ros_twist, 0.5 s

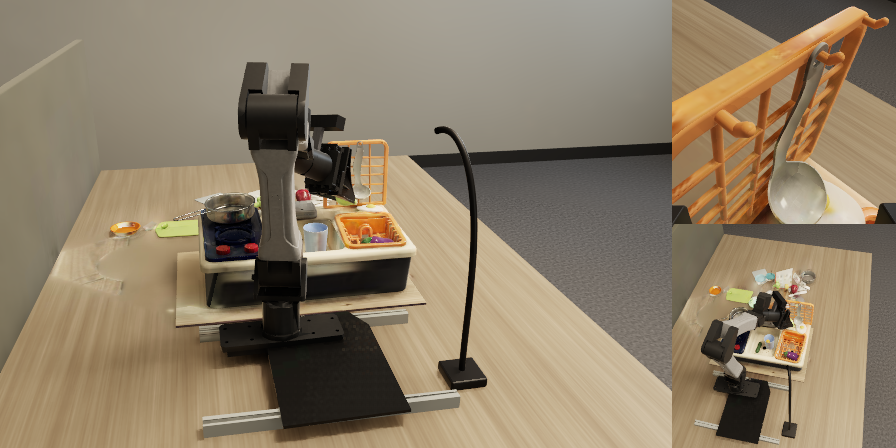R 314 -178 138, 49 -75 -46, -78 -61 17, 30. Camera -903 115 597, 90 -20 -38, -22 -98 1

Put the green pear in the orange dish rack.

twist: {linear: {x: -0.064, y: 0.008, z: -0.006}, angular: {x: 0.04, y: 0.07, z: 0.09}}
gripper: {position: 0.019}
